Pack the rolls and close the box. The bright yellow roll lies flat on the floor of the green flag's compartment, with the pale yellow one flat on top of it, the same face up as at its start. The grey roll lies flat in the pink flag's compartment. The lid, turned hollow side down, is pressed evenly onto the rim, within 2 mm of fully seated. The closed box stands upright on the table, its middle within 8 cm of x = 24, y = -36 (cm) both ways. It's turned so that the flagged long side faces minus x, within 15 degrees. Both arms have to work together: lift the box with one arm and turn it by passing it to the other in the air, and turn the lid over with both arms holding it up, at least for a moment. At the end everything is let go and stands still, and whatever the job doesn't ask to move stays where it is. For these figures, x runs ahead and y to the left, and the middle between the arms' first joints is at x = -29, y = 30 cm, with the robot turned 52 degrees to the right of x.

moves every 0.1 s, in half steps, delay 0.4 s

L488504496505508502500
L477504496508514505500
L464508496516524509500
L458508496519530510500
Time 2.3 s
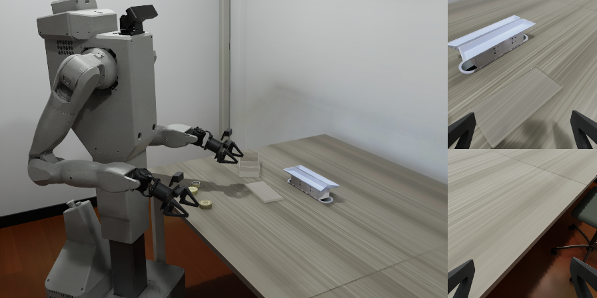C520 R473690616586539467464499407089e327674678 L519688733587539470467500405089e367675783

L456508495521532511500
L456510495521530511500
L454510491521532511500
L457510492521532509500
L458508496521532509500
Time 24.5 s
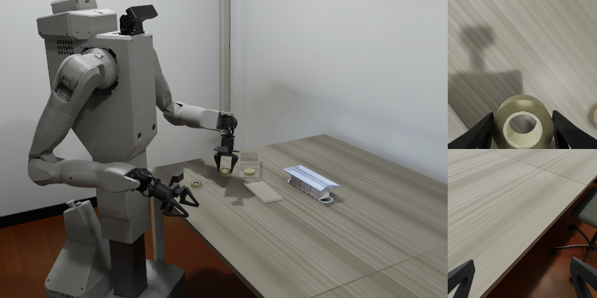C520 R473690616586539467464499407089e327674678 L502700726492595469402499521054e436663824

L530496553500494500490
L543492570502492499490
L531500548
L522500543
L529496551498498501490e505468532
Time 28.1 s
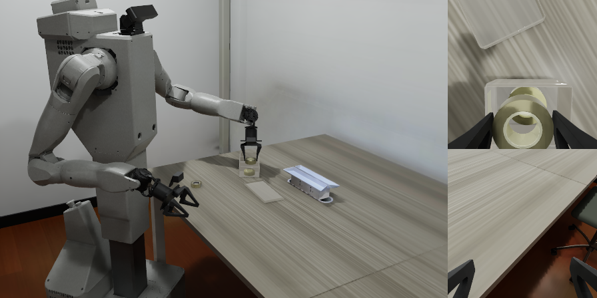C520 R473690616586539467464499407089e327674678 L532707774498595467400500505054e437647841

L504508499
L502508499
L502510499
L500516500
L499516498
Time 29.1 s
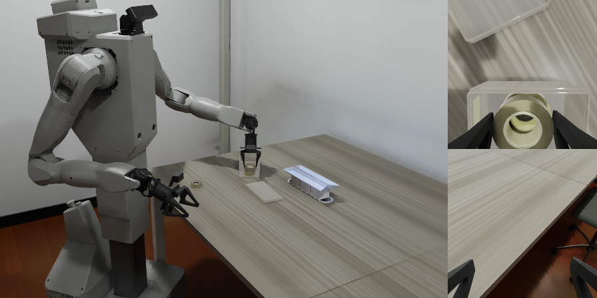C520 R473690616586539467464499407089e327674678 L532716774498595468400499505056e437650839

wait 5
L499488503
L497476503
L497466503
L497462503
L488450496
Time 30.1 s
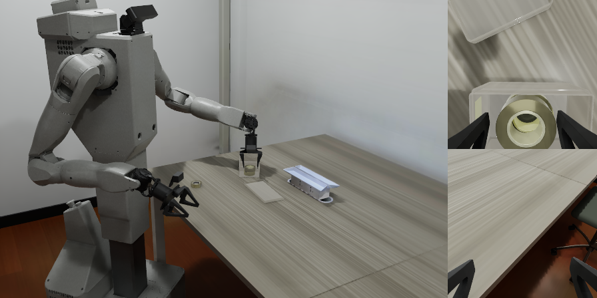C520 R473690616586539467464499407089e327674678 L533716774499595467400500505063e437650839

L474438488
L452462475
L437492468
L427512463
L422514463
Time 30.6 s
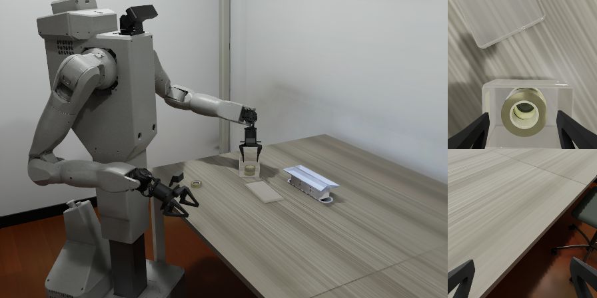C520 R473690616586539467464499407089e327674678 L531706774500594467400501505063e436647842

L427508463
L429504464
L430506466501500502505
L429506464501500502505
L429506464
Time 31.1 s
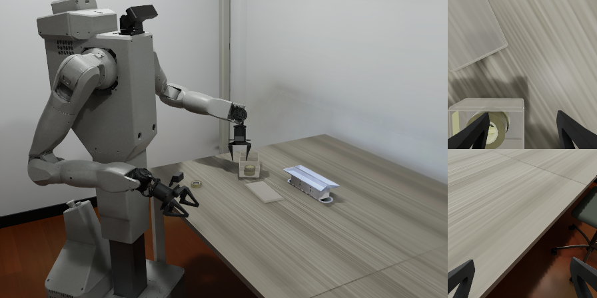C520 R473690616586539467464499407089e327674678 L515702764499594467400501506063e428646845

L453504477
L451506477501500502505
L446506475501500502505
L436500464
L424504462
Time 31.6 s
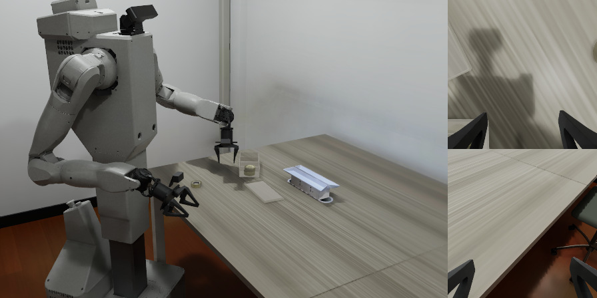C520 R473690616586539467464499407089e327674678 L500703756498594467400501507067e420647846

L427506465
L431502468
L434506467500500500507
L440510469500500500507e458518484
L448510474501498502505e458522479
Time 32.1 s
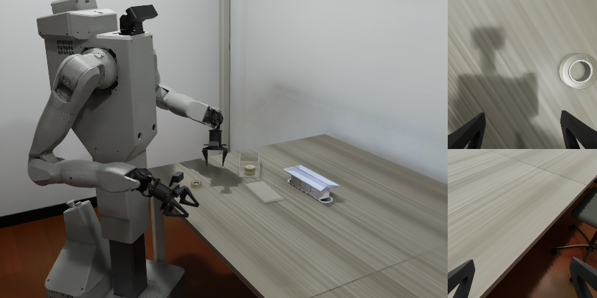C520 R473690616586539467464499407089e327674678 L486703749498595468400501507070e413648845

L458508477
L471506485
L485512493
L494520496e475518479
L496520495e472522476
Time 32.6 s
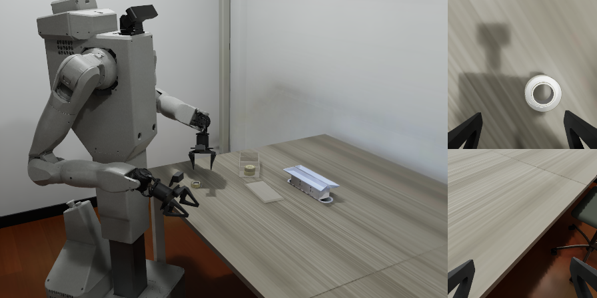C520 R473690616586539467464499407089e327674678 L473705742499595467400501507077e405651843

L493520492
L492516495
L496516500
L496518500e475516479
L495516498e472520476
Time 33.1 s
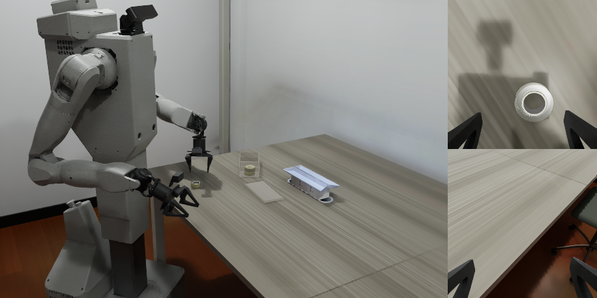C520 R473690616586539467464499407089e327674678 L471707740499595468400501506077e401654840

L492510495
L495502498
hold
hold
L493518505
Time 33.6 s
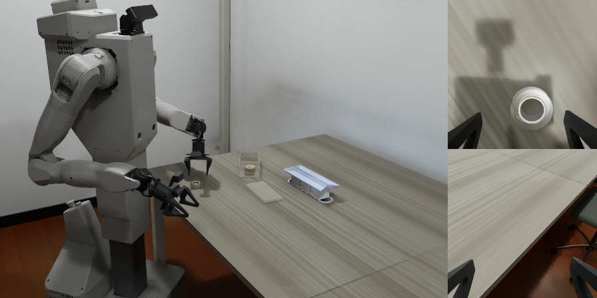C520 R473690616586539467464499407089e327674678 L470711740499595468400501506077e397657836

L489532506501502502500
L488534507
L490528502e474510482
L493522498e473514478
L492520495
L495516498
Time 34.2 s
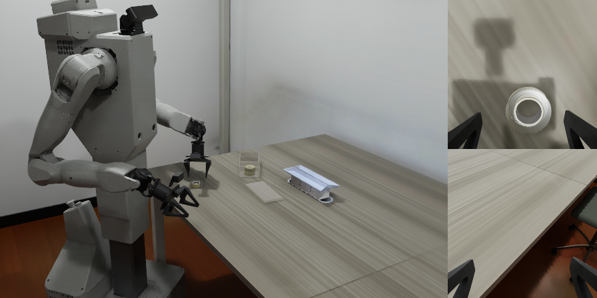C520 R473690616586539467464499407089e327674678 L469714741498595468400500507077e395657836

L500514500500500500495
L502514499500500500495
L501516497e487512483
L500516496e484512480
L498508494498500501472
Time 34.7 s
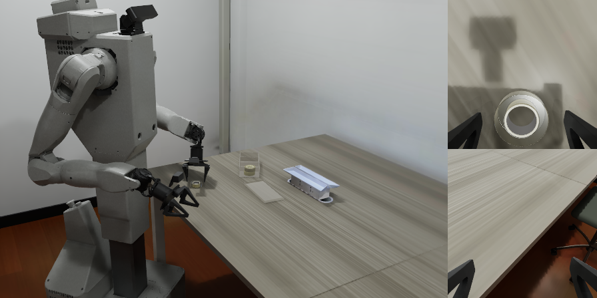C520 R473690616586539467464499407089e327674678 L468719741497595468400499507076e391659833

L499502498498500501472
L502500499500500500485
L502500499500500500492
L499500498500500500492
L499500498500500500492
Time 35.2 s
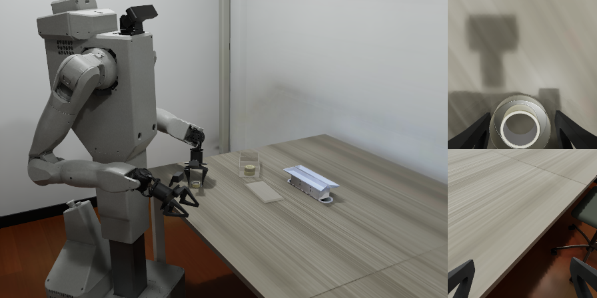C520 R473690616586539467464499407089e327674678 L468722741497595468400499507053e389660831

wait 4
L505470507
L509442514
L537420537
L559418555
L563438560
L554458553e524488519
L543470546e518490515
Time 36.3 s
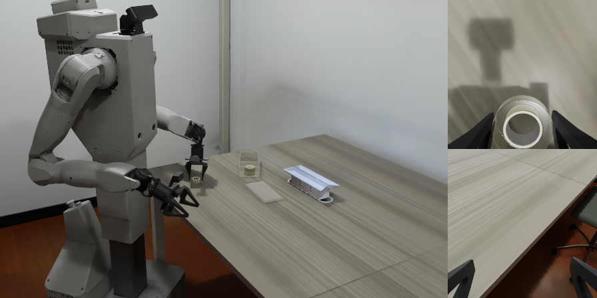C520 R473690616586539467464499407089e327674678 L470713743496594467400499508053e392658833

L526482529
L531490531
L544492545
L557492556
L542494540e525478523
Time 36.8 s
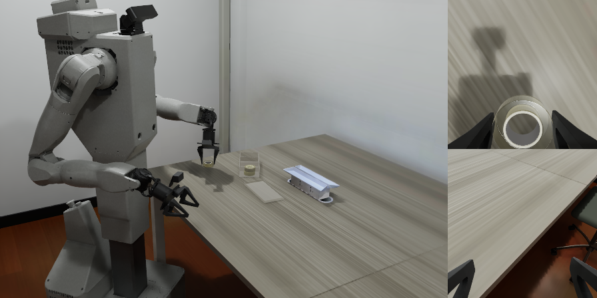C520 R473690616586539467464499407089e327674678 L482702755497595468400499507053e398655839

L534496534e526476524
L540494545
L554496559
L543498546502498499490
L542494538e527476522
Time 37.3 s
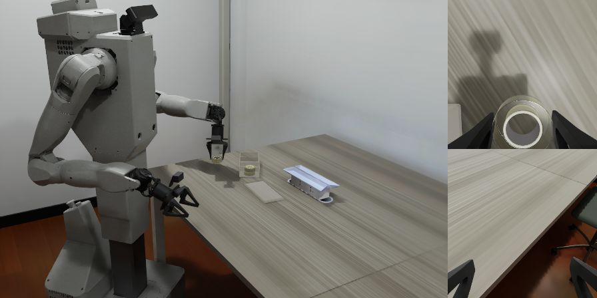C520 R473690616586539467464499407089e327674678 L492700765497594467400499507053e404652842

L546492543e532472524
L557494558
L544494545
L539494537
L543494542e530474519
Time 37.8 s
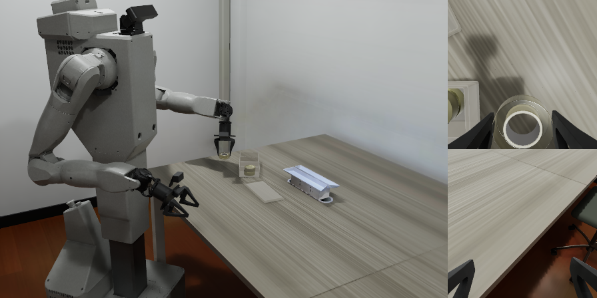C520 R473690616586539467464499407089e327674678 L502700776495594467400498507053e409648846

L555496556e538468522
L544492545
L542490540
L545492541
L554494555500498500490
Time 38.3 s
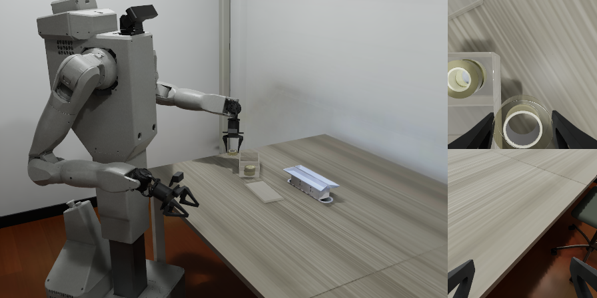C520 R473690616586539467464499407089e327674678 L512699787496594467400498507053e416644848

L543492542e531472514
L544490537e532468516
L546492543
L546498549
L535494532
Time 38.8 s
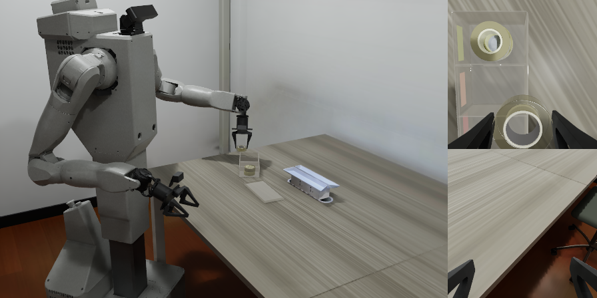C520 R473690616586539467464499407089e327674678 L523698798497595468400498506053e423640851

L521508518
L514520510e514490503
L512526510e512490504
L510510511
L507506506
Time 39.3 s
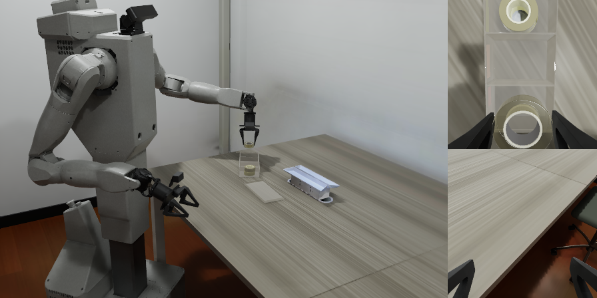C520 R473690616586539467464499407089e327674678 L532698807497595469400499506053e430636852

L506508498
L503512497
L499516498
L501516502
L500516500
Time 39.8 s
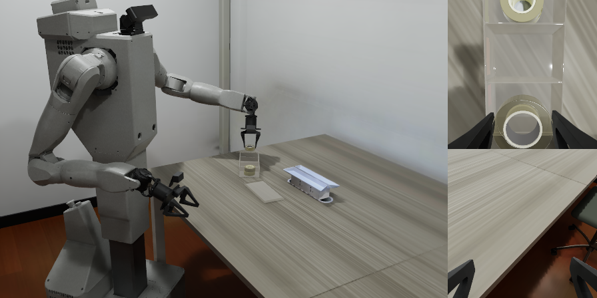C520 R473690616586539467464499407089e327674678 L534702809497595468400498506053e432635852

L499510498
L502504499
hold
hold
hold
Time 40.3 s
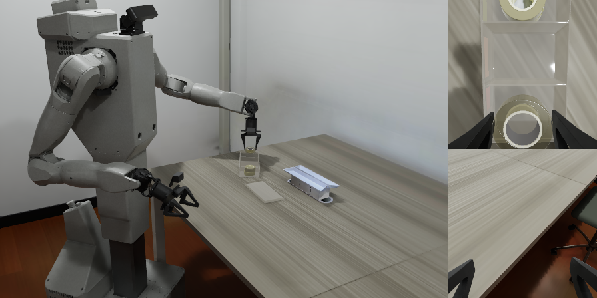C520 R473690616586539467464499407089e327674678 L533705808497595468400498506053e432636852

hold
L497508503
L493516505499500498490
L492522503
L494528500
L498528501
L500526500
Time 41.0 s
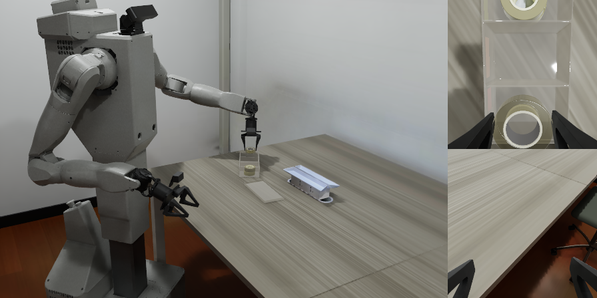C520 R473690616586539467464499407089e327674678 L534706808498595468400500506053e432637851

L504522499
L504524499
L502522499
L499520498
L501516497
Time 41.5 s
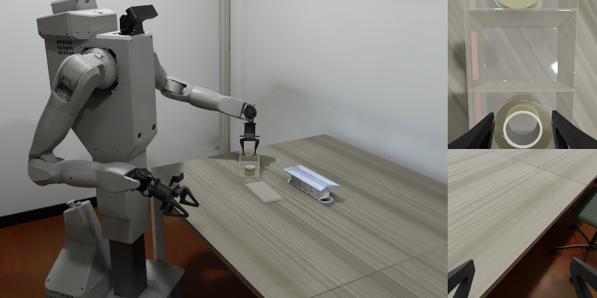C520 R473690616586539467464499407089e327674678 L533712809497595468400499506053e431639850

L502514499
L502514499
L502514499
L502512499
L502506499499500498514
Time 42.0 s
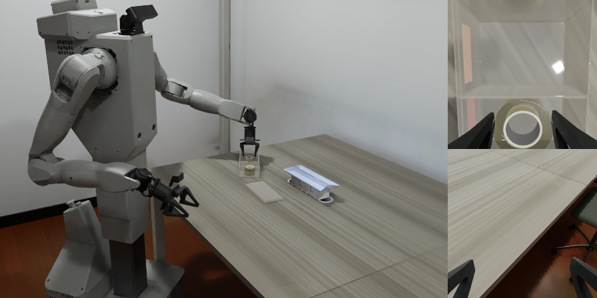C520 R473690616586539467464499407089e327674678 L533717808498595468400499506053e431641848

L502500499499500498505
hold
hold
hold
hold
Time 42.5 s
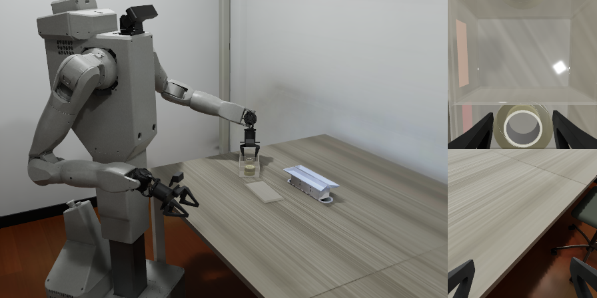C520 R473690616586539467464499407089e327674678 L533720808498595468400500506058e431642847

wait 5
L499488503
L499474503
L499466503
L498464501
L494446507499500503500
L488428509496500501500
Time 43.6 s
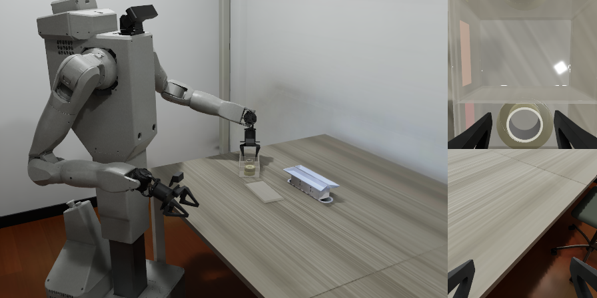C520 R473690616586539467464499407089e327674678 L533718808499595467400501506058e431641848

L474450516488500502478
L459486517484500504478
L451514518485500506489
L451522512487500505500
L467512508489500504500
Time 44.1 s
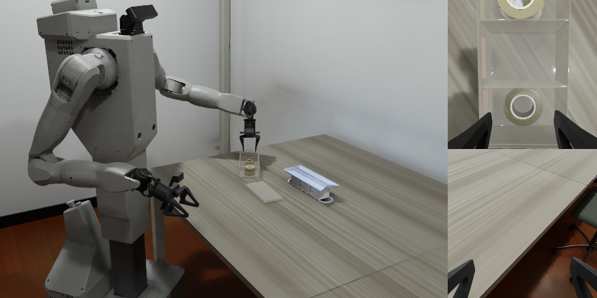C520 R473690616586539467464499407089e327674678 L533703809500593463400503506047e428638851

L485502506494498502500
L492504501496500500494
L492508501496500500494
L489512498494500500495
L486514497492500503500
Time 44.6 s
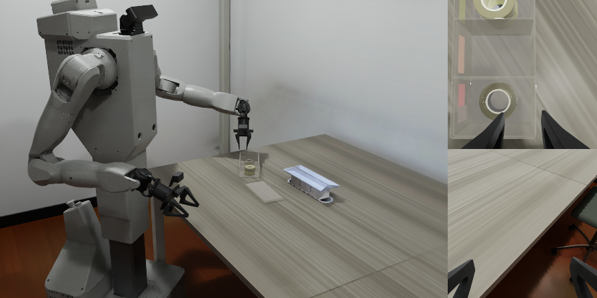C520 R473690616586539467464499407089e327674678 L524706812497589454400500506034e421638852

L485516499492498503500
L492510501
L494506500
hold
hold
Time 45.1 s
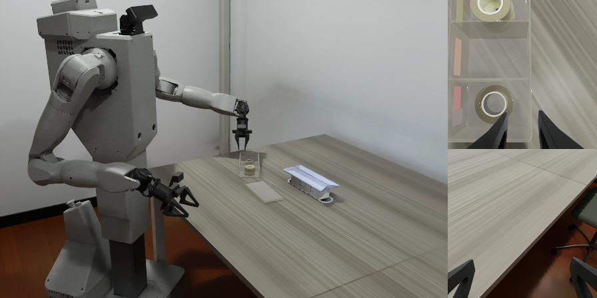C520 R473690616586539467464499407089e327674678 L523707812497587450400501507029e419640852

hold
L497510492
L496522484
L498526482
L498524484
L503516490
L504508494
L502508495500500500493
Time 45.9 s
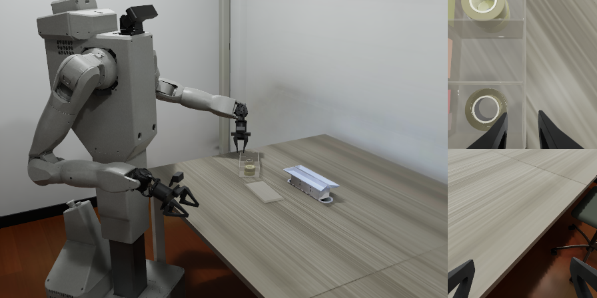C520 R473690616586539467464499407089e327674678 L521710810496586449400500506029e418641851

L502512493500500500493
L501516491
L501514491
L502510493
L501504497502500499478
